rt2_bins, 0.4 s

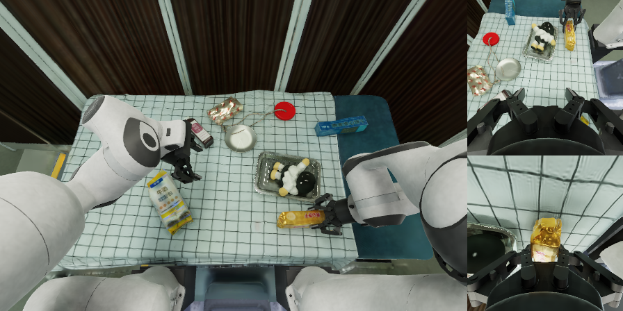R 221 -271 35, -4 58 -81, -100 -6 0, 45. L 355 108 211, 1 -50 -86, -100 -2 -1, 85. Camera 80 0 865, 42 0 -91, 0 -100 -1

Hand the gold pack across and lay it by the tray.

0 128 128 128 128 128 127 64 128 128 128 128 128 127 0
